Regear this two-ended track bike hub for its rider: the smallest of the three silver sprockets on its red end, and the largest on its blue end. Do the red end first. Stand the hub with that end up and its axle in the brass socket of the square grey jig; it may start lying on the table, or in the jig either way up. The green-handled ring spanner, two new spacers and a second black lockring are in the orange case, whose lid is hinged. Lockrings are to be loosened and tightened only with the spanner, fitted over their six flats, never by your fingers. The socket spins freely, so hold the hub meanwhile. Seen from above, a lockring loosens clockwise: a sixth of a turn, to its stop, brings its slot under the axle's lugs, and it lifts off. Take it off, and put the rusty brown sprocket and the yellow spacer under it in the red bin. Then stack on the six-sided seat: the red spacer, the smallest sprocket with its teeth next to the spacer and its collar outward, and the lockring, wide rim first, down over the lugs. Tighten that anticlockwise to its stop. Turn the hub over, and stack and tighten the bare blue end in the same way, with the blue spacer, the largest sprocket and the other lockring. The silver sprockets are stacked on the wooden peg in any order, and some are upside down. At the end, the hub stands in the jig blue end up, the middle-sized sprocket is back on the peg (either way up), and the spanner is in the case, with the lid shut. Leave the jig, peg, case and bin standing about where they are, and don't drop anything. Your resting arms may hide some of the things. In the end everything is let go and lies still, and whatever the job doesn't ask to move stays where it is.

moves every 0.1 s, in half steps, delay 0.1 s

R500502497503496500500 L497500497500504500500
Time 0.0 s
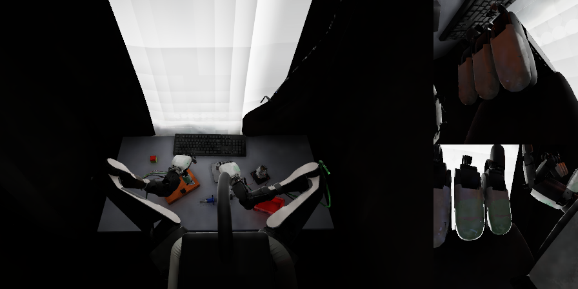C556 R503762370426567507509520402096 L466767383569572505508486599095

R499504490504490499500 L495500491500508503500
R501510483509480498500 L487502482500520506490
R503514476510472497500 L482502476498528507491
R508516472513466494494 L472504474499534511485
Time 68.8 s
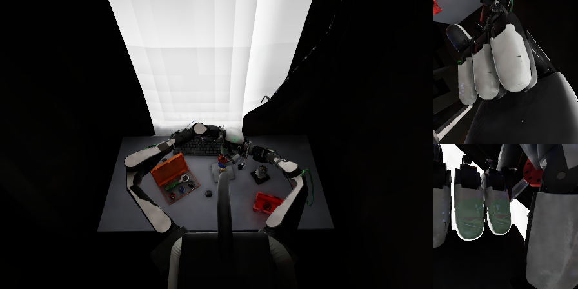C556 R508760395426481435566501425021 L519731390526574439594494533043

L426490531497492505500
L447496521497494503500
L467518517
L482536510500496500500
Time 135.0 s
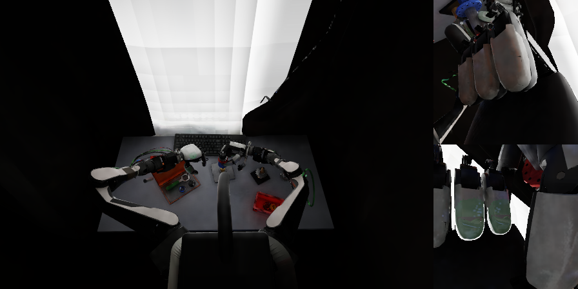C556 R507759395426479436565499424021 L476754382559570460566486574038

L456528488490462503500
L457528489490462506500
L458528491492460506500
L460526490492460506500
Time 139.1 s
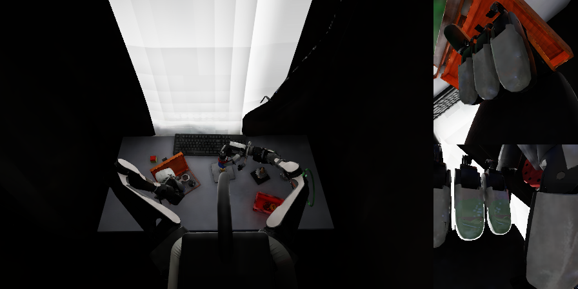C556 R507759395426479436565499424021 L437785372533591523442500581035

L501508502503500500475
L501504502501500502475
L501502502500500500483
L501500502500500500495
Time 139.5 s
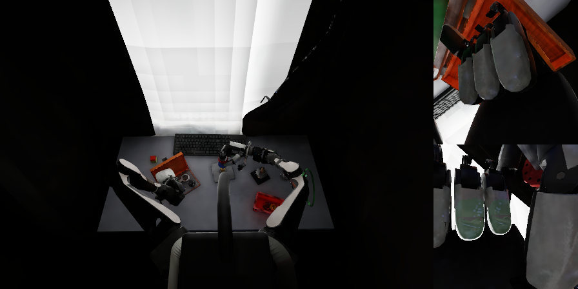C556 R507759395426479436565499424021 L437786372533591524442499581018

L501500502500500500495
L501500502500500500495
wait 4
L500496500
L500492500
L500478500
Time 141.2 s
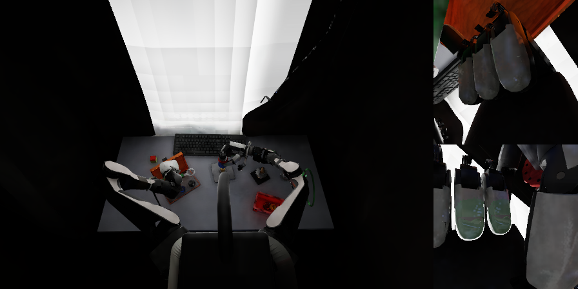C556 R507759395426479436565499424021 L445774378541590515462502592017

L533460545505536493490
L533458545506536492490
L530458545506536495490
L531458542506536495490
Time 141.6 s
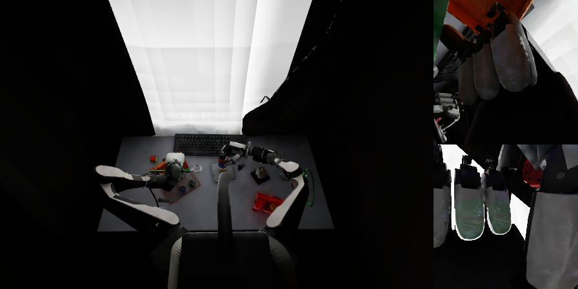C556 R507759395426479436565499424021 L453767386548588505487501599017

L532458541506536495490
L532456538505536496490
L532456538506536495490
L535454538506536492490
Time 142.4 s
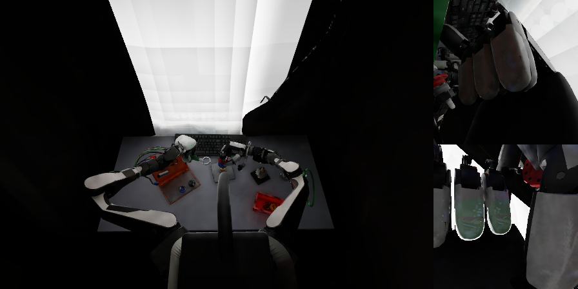C556 R507759395426479436565499424021 L466752399550585486536494593017

L545454528504536492490
L543456526503538495490
L542458528505538496490
L542458528503536497490
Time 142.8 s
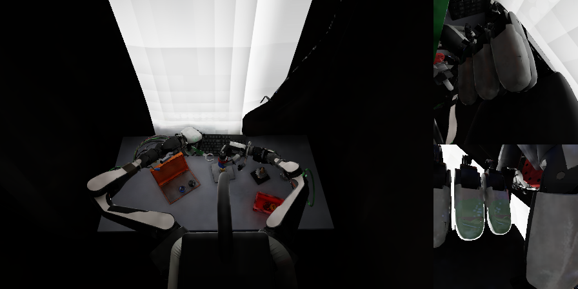C556 R507759395426479436565499424021 L473744404547585475558491581017

L545460525503536497490
L546462524504536499490
L549464521503536500490
L552466519504538502490
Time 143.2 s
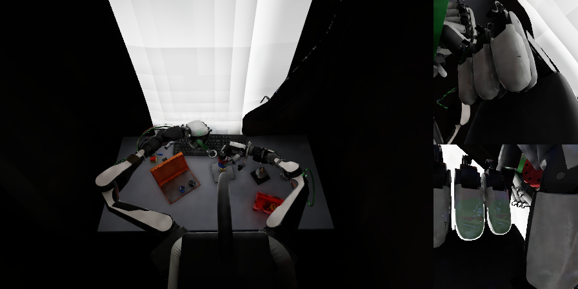C556 R507759395426479436565499424021 L480737409541585467575489565017

L554470520505538503490
L557474517504536505490
L558476516502536506490
L558482513504538507490
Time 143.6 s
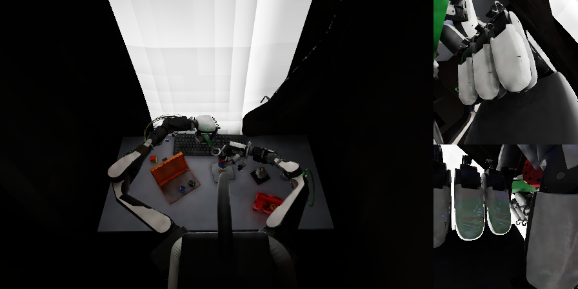C556 R507759395426479436565499424021 L489732412529587461589490544017

L558486513505538509490
L559490508505536509490
L558492506505536509490
L541496502502522506490
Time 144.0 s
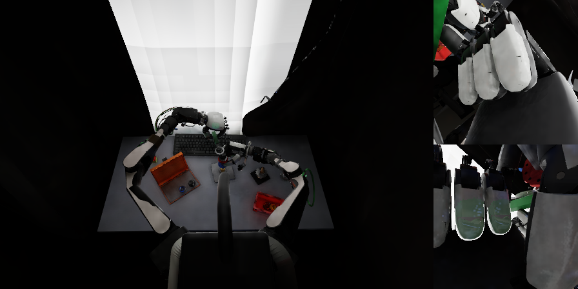C556 R507759395426479436565499424021 L498730415514590460598495521017

L535500502502520506490
L531502503504524507490
L524502503502518506490
L521506500500510503490
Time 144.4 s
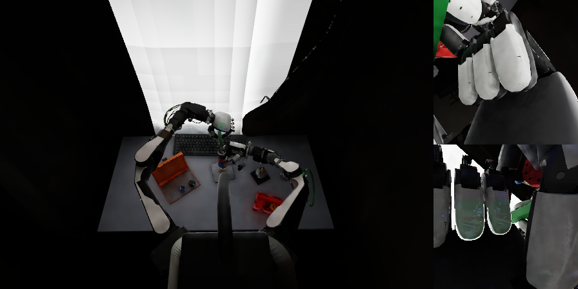C556 R507759395426479436565499424021 L504730416504592461600499507017

L513510497501506502490
L507514499500506503490
L504516499
L504512499
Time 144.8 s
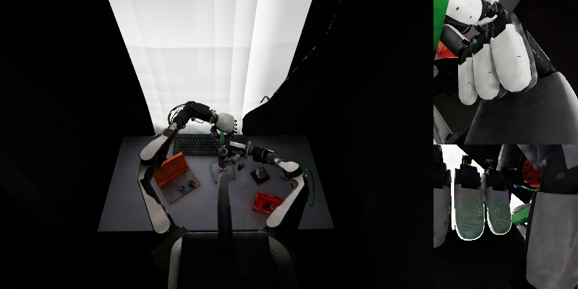C556 R507759395426479436565499424021 L506732416500592461600501502017

L503510497
L502512499
L502512499
L502506499
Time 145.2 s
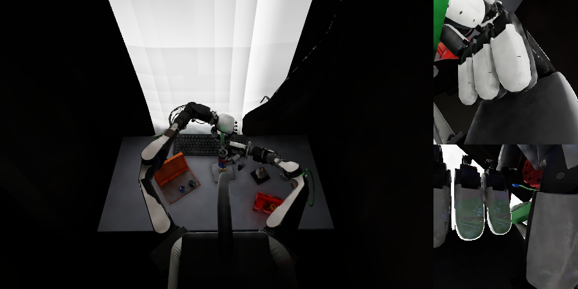C556 R507759395426479436565499424021 L506734416499592461600501501017

hold
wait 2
L503500500
L502502499500502497490
L500504500
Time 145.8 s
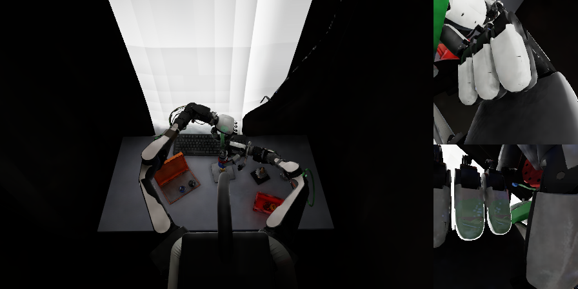C556 R507759395426479436565499424021 L507735416500592461600501501017

L498508501
L497512503499500498490
L500512500
L499514498
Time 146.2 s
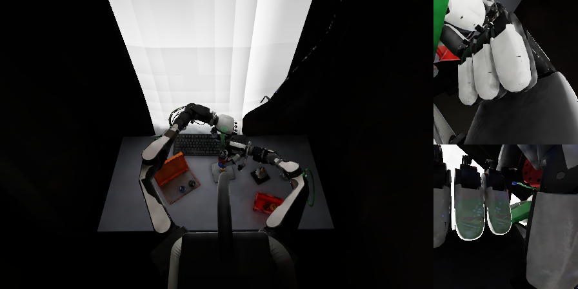C556 R507759395426479436565499424021 L507736416501592461600499501017

L499516498
L500516500
L500516500
L500512497
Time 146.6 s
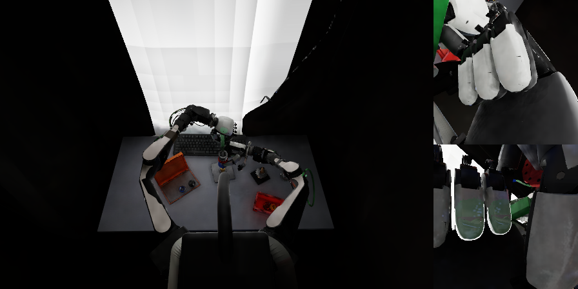C556 R507759395426479436565499424021 L506739416501592461600499500017

L500508497
L500504500
hold
hold
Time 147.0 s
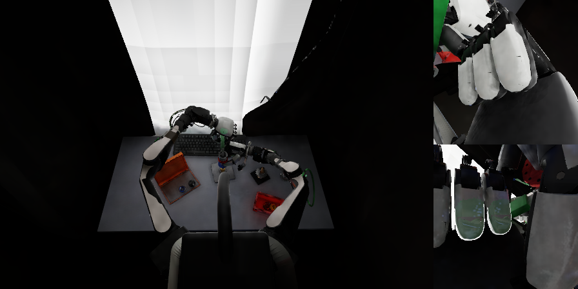C556 R507759395426479436565499424021 L506740416501592461600499500017

hold
L496502498499496498490
L493502498499490498490
L486500499499478498490
L479500497500470500490
L473498496500466500490
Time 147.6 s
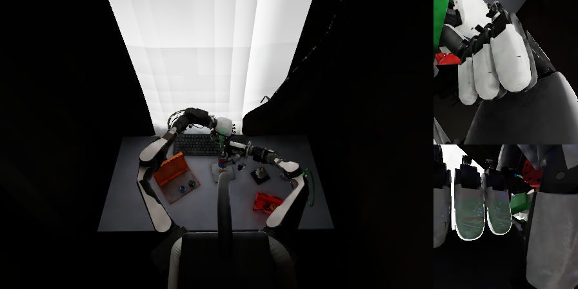C556 R507759395426479436565499424021 L505740416505592460600499510017

L471498496502464499490
L472498495502464499490
L472500492502464499490
L474498491502464499490
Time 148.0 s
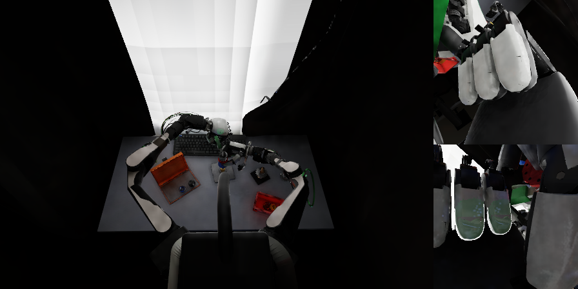C556 R508759395426479436565499424021 L500741414514591461594500533017

L474498491502462499490
L475498489503464500490
L478498490504468499490
L481498490506472500490
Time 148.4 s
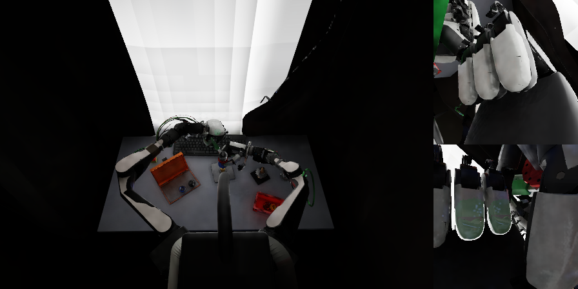C556 R508759395426479436565499424021 L495741412523591464583500555017

L484498490506474500490
L486496493506478500490
L488496492506482500490
L488498492506482500490
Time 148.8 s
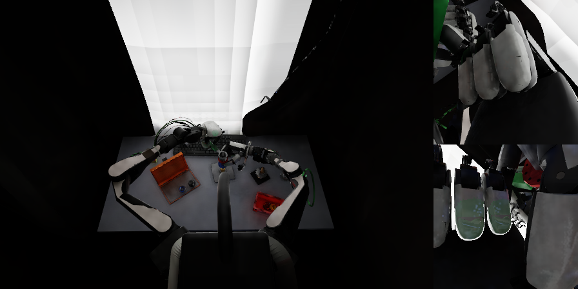C556 R508759395426479436565500424021 L492741410530590469572500570017

L489498493507482502490
L491496492505482503490
L489496491505482503490
L490496488505480503490
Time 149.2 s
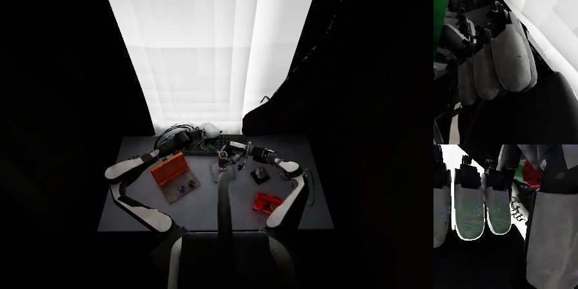C556 R508759395426479437565499424021 L490741407535590473560501580017

L488498486505478503490
L489498483505474503490
L489498483505472503490
L492498488505484503490
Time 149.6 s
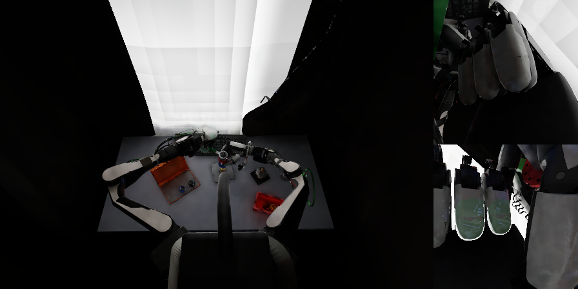C556 R508759395425479437565499424021 L488741404539590481544500590017

L494498490503486503490
L494498487501482502490
L494498487501482502490
L494498487501482502490
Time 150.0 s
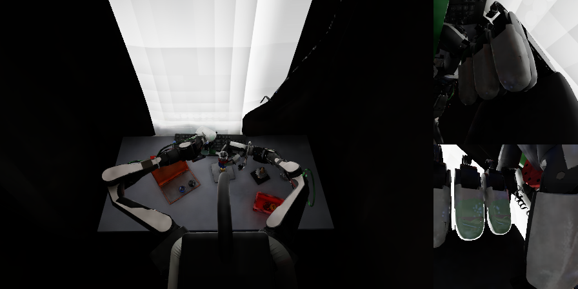C556 R508759395426480436565500424021 L488741402540591486534499594017

L494500487500480500490
L494500490500482500490
L495502491498486501490
L496502493498488501490
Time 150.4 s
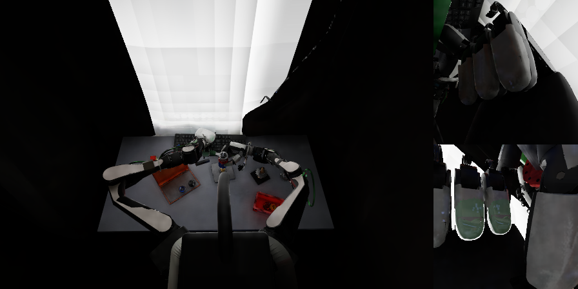C556 R508759394426480435566500425021 L487740400541591491525498597017

L493502495498492501490
L495502497
L496502498
L496502498
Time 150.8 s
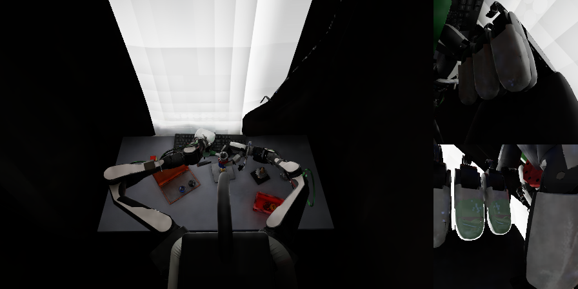C556 R508759394426480436566500425021 L487740399541591492522499598017

L496502498
L496502498
hold
hold
L500500500499502498490
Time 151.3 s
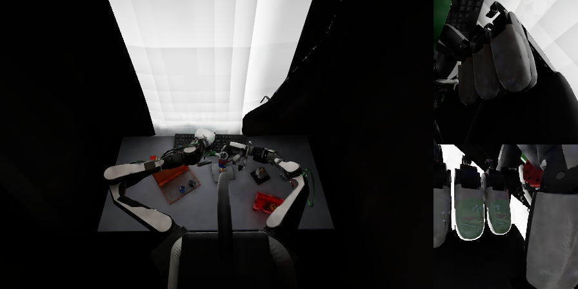C556 R508759394426480436566500425021 L487740399541591492521499598017

L501500502499504498490
L502500506500512500490
L505500512502518499490
L503498513502518499490
L503496510502514499490
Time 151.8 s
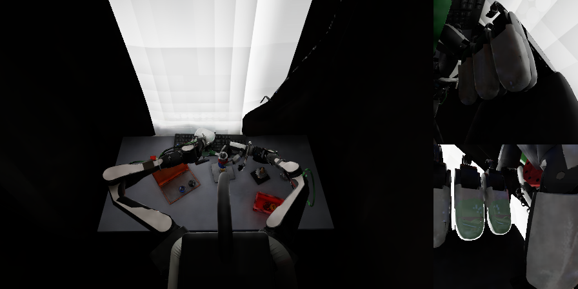C556 R508759394426479436566500425021 L487741400541591489527500596017

L502486506503508500490
L504476505503506500490
L503462503
L503450503
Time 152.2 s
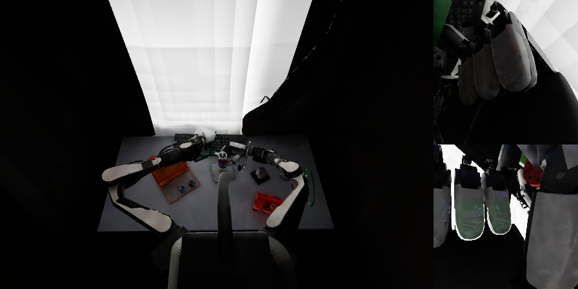C556 R507759394426479436566500425021 L487739401540591487531501595017

L492448499502496496490
L483450496503490495490
L458472488506480495490
L441494479506470495490
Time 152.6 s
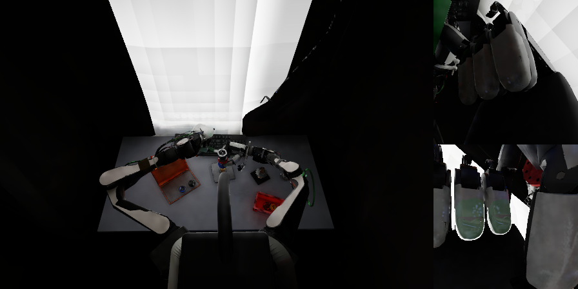C556 R507759394426479436565499424021 L485731399543589488526501596017

L431518474503468500490
L431534474501468504490
L450530482503478503490
R500496500 L455536483502480506490
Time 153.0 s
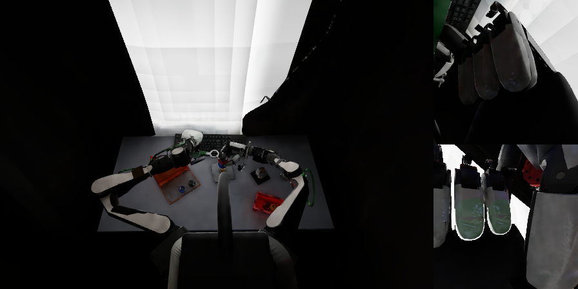C556 R507759394426479436565499424021 L474735393547588497504502600017

R500492500 L453542482502478506490
R500490500 L453546479501478507490
R500478500 L452548480501478507490
R501468502 L452550480501478507490
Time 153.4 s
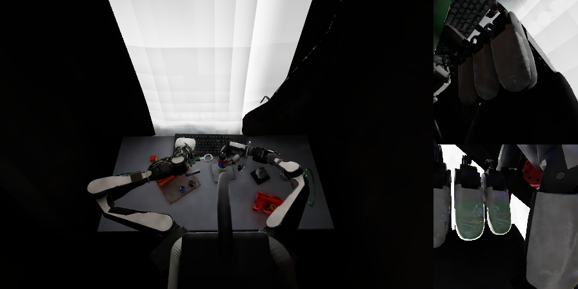C556 R507759395426480436565499424021 L466743389546589504487503599017

R503460500 L453550479499480508490
R503450500495502507490 L452550478501480510490
R500440497492502512490 L454552476501480507490
R498456491491502508490 L455554475499482508490
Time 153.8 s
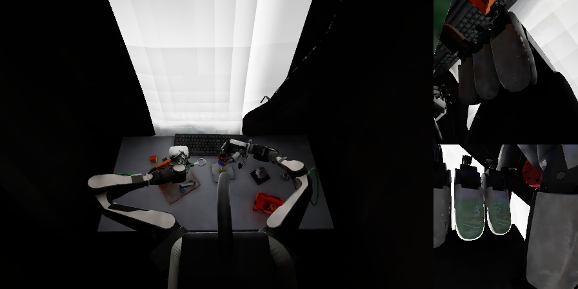C556 R507753396424478438563499423021 L457753384544589511469503595017

R493472482482502507490 L455554475499482508490
R490474479478504511490 L455554475501482507490
R490478479478504511490 L458550475500484506490
R491480477475502511490 L457552474500484506490
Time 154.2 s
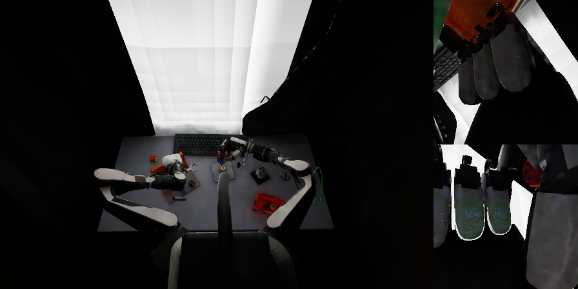C556 R506746395424467444560495420021 L449763379539590517454503589017

R491478477473504512490 L457552477501482507490
R492482478477504509490 L462546477501486507490
R491478477472504513490 L470550481501490504490
R492478478470504515490 L474550485500492503490
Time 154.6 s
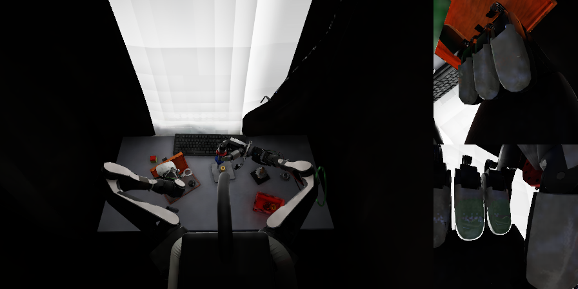C556 R504741393425453454557487419021 L441772374535591523442501581017

R493484480478502511490 L482540489
R492484478475502511490 L493536495500500503490
R492482481472502513490 L501536502
R492486481476500512490 L504532505
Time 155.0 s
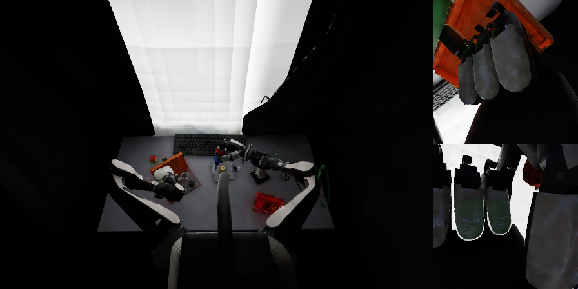C556 R503737392428439467555479420021 L437780371532591525438501578017

R490488482476500512490 L505528503
R491486484473500515490 L505522506
R491488484476500512490 L505518506
R493492485478500514490 L505512506
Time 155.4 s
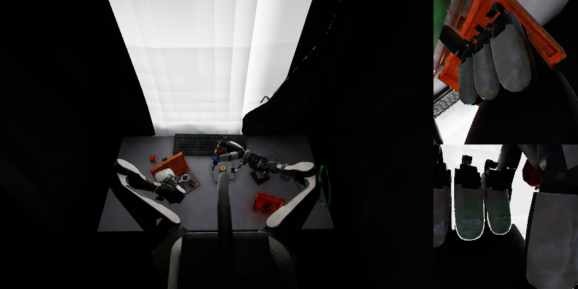C556 R501734391433428479556471422021 L437785371532592524438501578017

R492492488473500515490 L505508506
R492492488478498514490 L505506506
R488494486475498516490 L505504506
R487494490470498520490 L505502506
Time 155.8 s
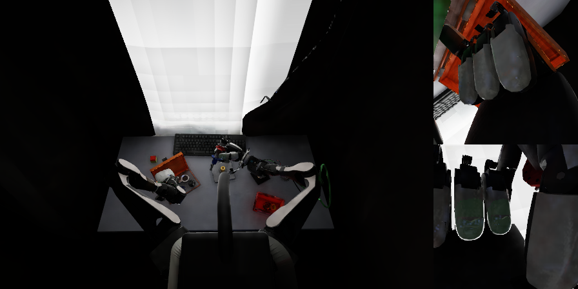C556 R501732391440420492557465426021 L437786371532592524438501578017

R490498488479496515490 L505502506
R491502484492496506490 L505500506
R496502485 L505500506
R497500487 L504500505
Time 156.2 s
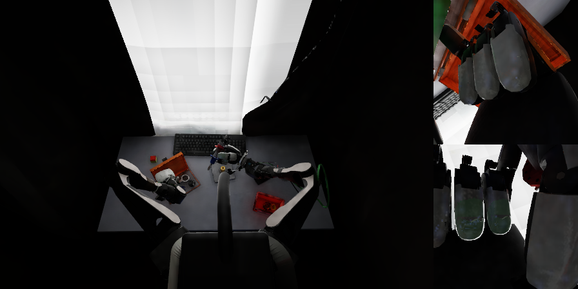C556 R500731391447415502559461429021 L437786371532592524439500579017

R497502487
R497502487
R497502490
R498500494
